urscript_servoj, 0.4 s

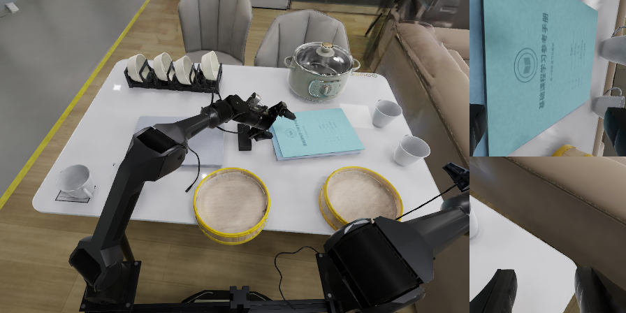R joints -68 55 -43 15 31 -13, 152 -531 215, 44 -62 -65, -82 -58 0, 40. L joints -37 140 -117 -51 37 -19, 453 -139 93, 30 -75 -59, 11 -59 80, 84. Camera -134 1 695, 60 0 -80, 3 -100 2
servoj([-1.1782, 0.9559, -0.7447, 0.2562, 0.5328, -0.2323]) # right
rq_move(143) # right
servoj([-0.6387, 2.4497, -2.0434, -0.8901, 0.6515, -0.3324]) # left
rq_move(15) # left

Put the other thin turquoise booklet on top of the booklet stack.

rq_move(145) # right
servoj([-0.6300, 2.4436, -1.9919, -0.8833, 0.6096, -0.3020]) # left
rq_move(13) # left
